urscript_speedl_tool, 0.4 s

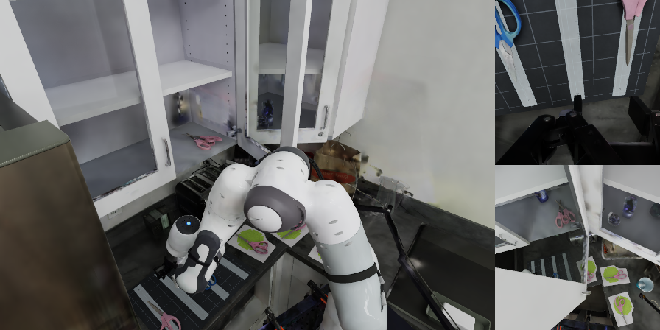R -290 904 671, -34 92 20, -72 -11 -69, 52. Camera 1067, 0 54 84, 100 0 0

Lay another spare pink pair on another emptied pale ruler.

speedl(in_tool([-0.123, -0.152, -0.185, 0.05, -0.05, 0.01]), a=5)
rq_move(118)
